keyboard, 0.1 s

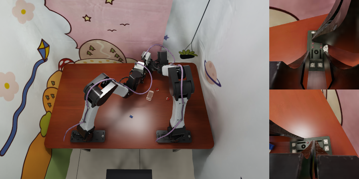R 35 924 632, -81 44 39, 42 -2 91, 0. L 23 936 602, 31 32 90, 95 -3 -32, 28. Camera 970, -2 89 46, 100 2 0

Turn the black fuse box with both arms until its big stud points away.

R> a3 w1 q2 L> a2 s1 q2 x12
